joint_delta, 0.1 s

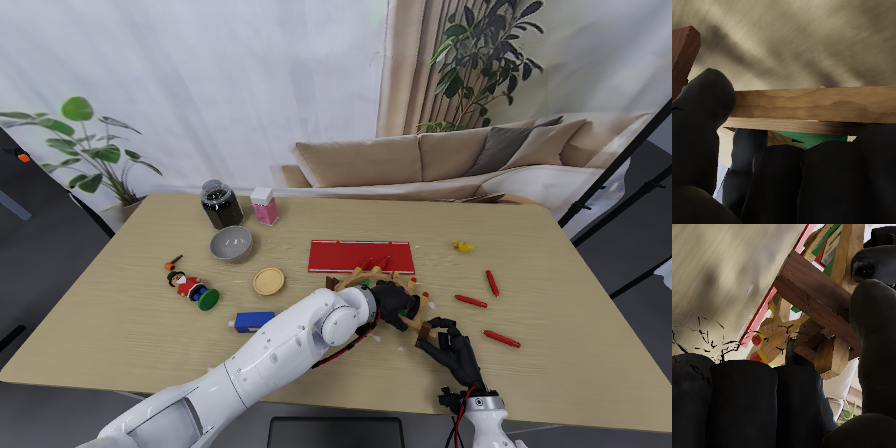R joints -124 -86 101 -87 -25 -40 -9, 316 -227 60, 55 82 16, -83 52 20, 36, tips 6 -123 206, 16 -163 196, -4 -128 129, 4 -129 100, 23 -132 101. L joints 70 -83 -36 -80 51 -2 -22, 343 -190 68, -51 -59 -63, 84 -49 -22, 14, tips -6 150 190, 0 163 182, -21 138 96, -6 135 87, 10 128 81. Camera 90 -17 708, 67 1 -74, 1 -100 -1

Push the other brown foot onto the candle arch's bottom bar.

R506495495500493505498464t500500500i500500500 L500500500500500499499486t500499500i500500500
